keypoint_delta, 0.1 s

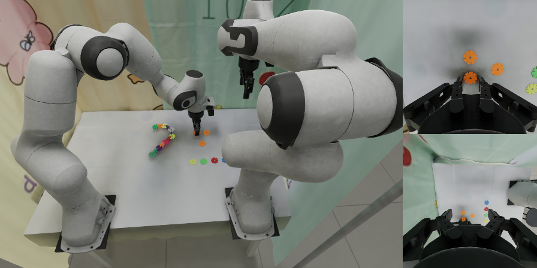R 170 554 745, -1 100 0, 4 0 -100, 85. L -26 834 789, 1 100 0, 11 0 -99, 30. Camera 863, 0 74 67, 100 0 0

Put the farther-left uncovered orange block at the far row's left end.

L503505505496500511499499490
